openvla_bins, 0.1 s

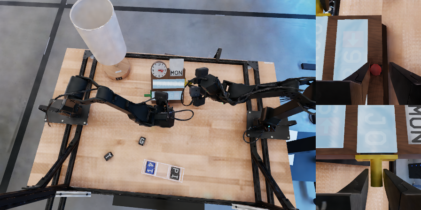R 158 -107 883, -54 -36 76, -1 -90 -43, 16. L 48 -5 905, 48 -38 79, 1 90 43, 24. Camera 905, 0 -34 -94

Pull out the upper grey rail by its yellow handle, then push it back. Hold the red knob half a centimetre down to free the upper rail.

128 128 128 128 128 128 0 128 129 128 128 128 128 77
